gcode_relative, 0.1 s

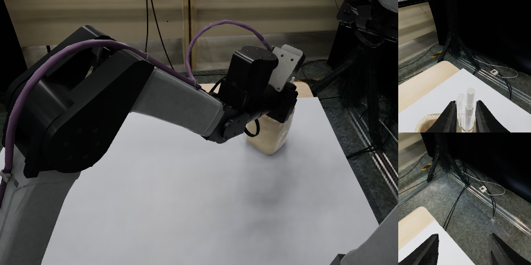R 410 -364 308, 60 -58 -55, -70 -72 1, 43. L 417 -226 162, 68 -68 -29, -71 -71 0, 15. Camera -126 -25 578, 71 -3 -70, -4 -100 0

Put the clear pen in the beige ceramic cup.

T2 G91 G1 X-0.3 Y0.3 Z-1.3 A0.0 B0.0 C0.0 S0.0
